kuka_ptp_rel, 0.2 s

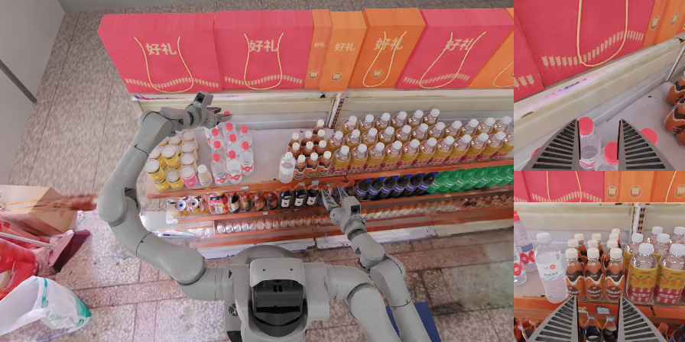R joints -132 -27 54 -171 75 -46 -18, 387 -251 170, 89 17 -43, 17 -99 -4, 53. L joints -18 63 67 -95 -88 61 -6, 704 178 281, 63 -45 -63, -58 -82 1, 52. Camera -140 42 1267, 50 0 -87, -1 -100 -1

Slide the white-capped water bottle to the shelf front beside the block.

R: PTP_REL {A1 -0.02, A2 -14.66, A3 11.61, A4 5.03, A5 27.14, A6 0.02, A7 -4.02}
R: GRIP(53.3)
L: PTP_REL {A1 0.05, A2 2.33, A3 -0.93, A4 -2.92, A5 -2.46, A6 0.75, A7 1.69}
L: GRIP(53.8)
